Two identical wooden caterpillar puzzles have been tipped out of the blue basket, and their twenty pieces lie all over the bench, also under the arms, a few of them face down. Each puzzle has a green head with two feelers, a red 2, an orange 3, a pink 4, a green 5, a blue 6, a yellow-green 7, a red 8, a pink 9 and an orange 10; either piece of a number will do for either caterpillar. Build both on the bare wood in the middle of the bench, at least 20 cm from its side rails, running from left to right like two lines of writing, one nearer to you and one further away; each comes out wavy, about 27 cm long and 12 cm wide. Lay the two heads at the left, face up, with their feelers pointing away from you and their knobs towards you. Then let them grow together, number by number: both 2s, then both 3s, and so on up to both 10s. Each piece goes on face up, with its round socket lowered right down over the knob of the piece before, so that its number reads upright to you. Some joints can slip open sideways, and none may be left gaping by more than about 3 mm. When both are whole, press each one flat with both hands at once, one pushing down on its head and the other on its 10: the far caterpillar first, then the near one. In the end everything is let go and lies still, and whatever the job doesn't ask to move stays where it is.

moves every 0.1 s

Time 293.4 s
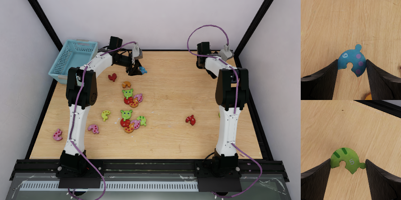C559 R595696416577552537540505408061 L487692412587547512510508401050

R447474490497489505490 L469479483503494500490
R445474488497488505490 L464478484503493500490
R447471488498489506490 L462475483504493500490
R450469489500490506490 L463474482505494500490
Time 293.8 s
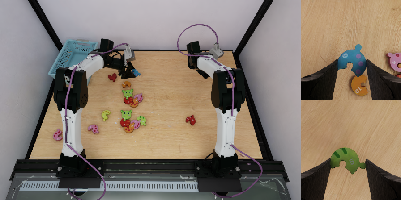C559 R580694414570558542551502414061 L477688405586548517516506401050

R451468489500490506490 L463478478504494500490
R462470492501493505490 L472484484504496500490
R461472492501492505490 L473488482502496500490
R459472493501492505490 L472491479500496500490
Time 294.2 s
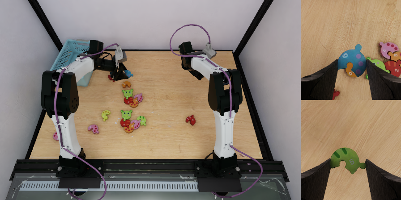C559 R569693410564562545558499418061 L468684399585548522521506402050

R453471492501491506490 L467494470497495501490
R459469495502493505490 L472492476498496501490
R457471495502492505490 L474491478498496500490
R457474493501492505490 L476494478498497500490
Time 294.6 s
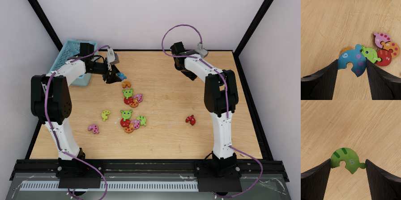C559 R558692408559566547564498423061 L460681394584549525526505404050

R453478491500491506490 L474498473497497500490
R461479493500492505490 L478499479497497500490
R459482493500492505490 L480497481498497500490
R458486492499492505490 L483496481
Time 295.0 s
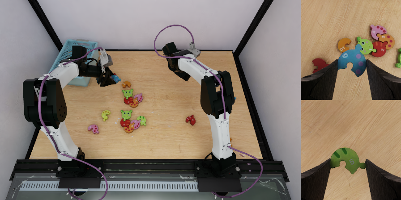C559 R546690405551570550571498430061 L453681388582549528530502405050

R453489491497491505490 L481498478498498500490
R459491492498492504490 L484498482
R458499491496491504490 L485498483498498500490
R459506488494491503490 L486498483498498500490
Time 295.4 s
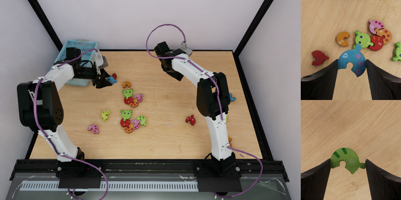C559 R534689403544573552577500436061 L448679385582550530533502406050

R454508488493490503490 L485499481498498500490
R461505490495492503490 L487499483
R459504488495491503490 L488498484499498499490
R459505488495491503490 L489498485
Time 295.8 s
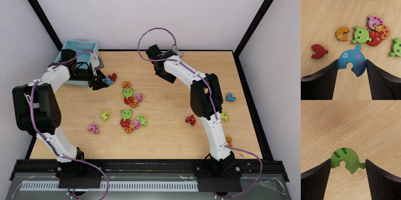C559 R524692400538577552582499442061 L444679383581550532535502406050

R457505490496491503490 L488498484498498499490
R452510488495490503490 L487497485
R452514485493489502490 L487498483498498500490
R463510488494492502490 L491499485
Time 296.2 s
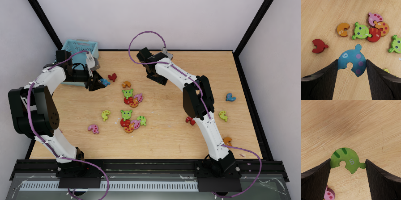C559 R512695398531580551586499450061 L440677381580550534538502407050

R466508489495492502490 L491501485
R467504489496493502490 L491501486498499499490
R465502491497493502490 L490501486
R463503489498492503490 L490500486499498499490
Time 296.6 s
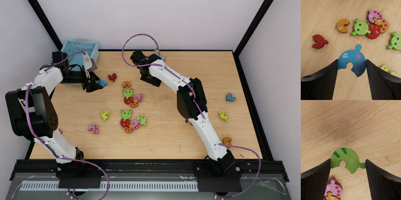C559 R502699397525583550590500456061 L437677379579550535540501408050

R467507488499493503490 L492499487
R473508489500495503490 L494499487
R480506494501497502490 L496500489
R484507494 L498501490
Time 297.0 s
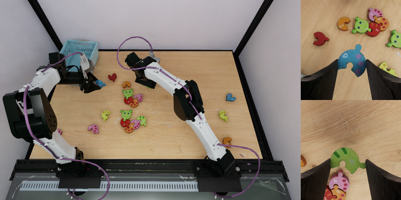C559 R496700394520584551591502460061 L435676378579550536541502409050

R486508491 L500502491
R487508490 L500501491
R488508488 L500501492
R490506491 L500501492
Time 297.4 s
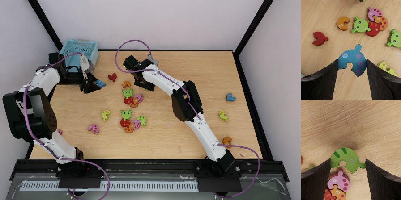C559 R494703392521584550592501461061 L435676377579550536540502409050

R491503493 L500501493
R491499495502500501490 L500501495
R491500494 L500501497
R491498493
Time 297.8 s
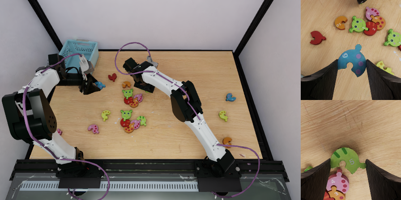C559 R493706391521585549592500460061 L435677376579549535540501408050

R492498493501499500490
R493496494
R493494496
R494494496
R494494496
R494494496
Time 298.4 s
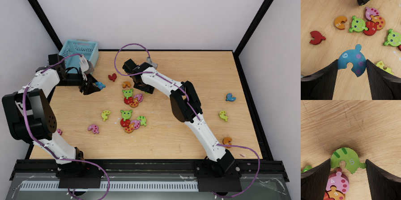C559 R493707390521585549592499461061 L435677375580549535540500408050

R494494496
R496494497
R499494500
R502494502
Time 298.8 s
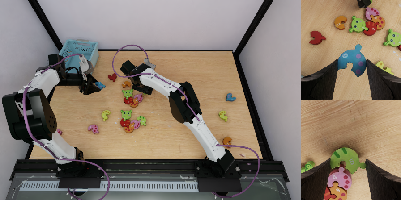C559 R491707388520585549592500462061 L435677375580549535540500408050

R503494503
R503495503
R503495503
R502495502
R502495502
R501495501
R501495501
R500495501
R500495502
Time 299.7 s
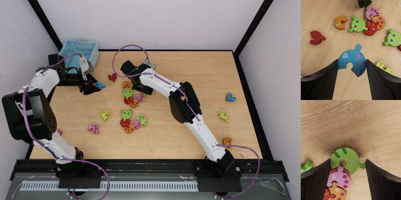C559 R491707388521585549592499462061 L435677375580549535540500408050

R499495502
R499496502
R498497502
R499499502
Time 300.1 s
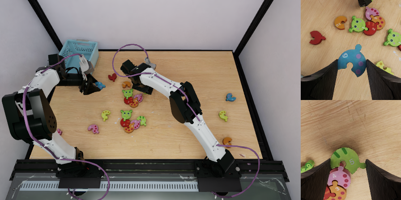C559 R491706388521584549592500462061 L435677375580549535540500408050

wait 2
R497502500501501501490
R495503500
R495503499
R496503499
